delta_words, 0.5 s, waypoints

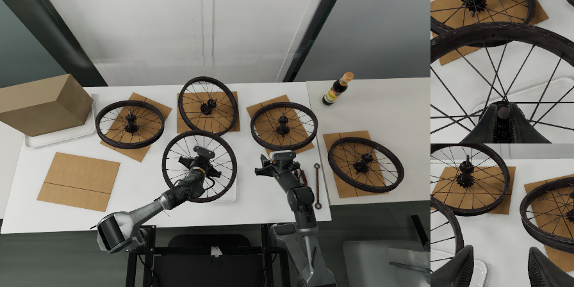R 213 883 271, -24 62 75, 97 15 18, 45. L -37 949 282, 9 77 63, 93 16 -34, 9. Camera 1193, 1 94 35, 100 -1 0

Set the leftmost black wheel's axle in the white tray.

R right 0 tipaway 0 close 1 L right 99 down 31 near 28 tipaway 7 cw 13 tipleft 11 close 9
